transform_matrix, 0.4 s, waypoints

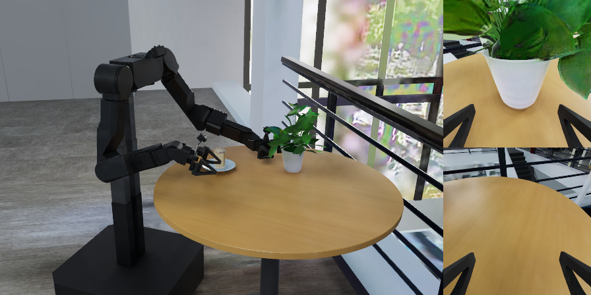R 440 -217 156, 93 18 -34, 19 -98 0, 99. L 574 266 55, 88 -48 -6, -48 -88 0, 99. Camera 999 -1660 797, -33 88 -34, 94 35 0
right matrix: 0.330 0.188 0.925 0.440 0.060 -0.982 0.178 -0.217 0.942 -0.003 -0.335 0.156; gripper: 0.099
left matrix: 0.047 -0.481 0.875 0.574 -0.029 -0.877 -0.480 0.266 0.998 -0.003 -0.055 0.055; gripper: 0.099

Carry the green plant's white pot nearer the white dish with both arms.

right matrix: 0.329 0.188 0.925 0.440 0.060 -0.982 0.178 -0.217 0.942 -0.003 -0.334 0.156; gripper: 0.100
left matrix: 0.068 -0.486 0.872 0.644 -0.040 -0.874 -0.484 0.225 0.997 -0.002 -0.079 0.042; gripper: 0.100
